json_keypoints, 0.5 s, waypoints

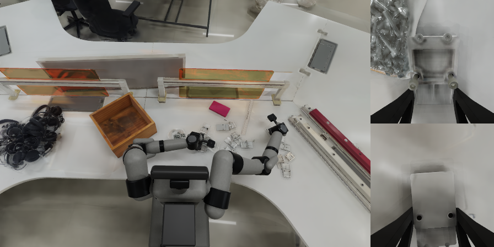R 442 -615 37, 30 -8 -95, 40 -90 20, 46. L 330 -102 29, -2 -10 -99, -96 28 -1, 44. Camera -163 -9 1229, 48 -1 -88, 2 -100 2
{"right": {"points": [406.6, -605.6, 151.0, 429.1, -585.4, 30.4, 455.1, -644.2, 43.2]}, "left": {"points": [332.7, -89.2, 148.5, 299.0, -92.8, 29.0, 360.4, -110.7, 29.4]}}

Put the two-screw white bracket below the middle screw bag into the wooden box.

{"right": {"points": [383.8, -598.0, 213.0, 430.2, -572.9, 104.8, 440.6, -589.8, 107.2]}, "left": {"points": [347.0, -36.4, 235.3, 335.1, -40.5, 115.5, 354.2, -46.1, 115.5]}}
